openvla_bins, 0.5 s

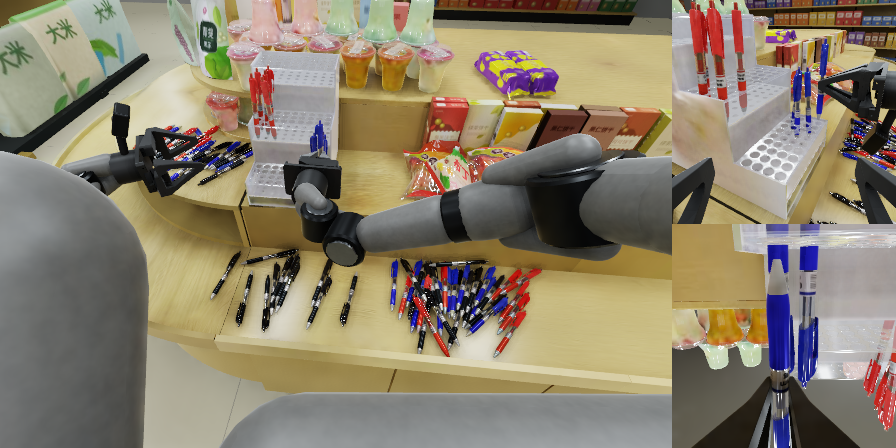R -31 -133 659, 12 -66 74, -99 -10 8, 10. L -270 -134 631, 93 -27 27, 38 67 -64, 90. Base. Camera 663, 0 -70 -72

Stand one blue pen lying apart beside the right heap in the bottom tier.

129 140 141 128 128 128 0 128 128 128 128 128 128 255 128 128 128
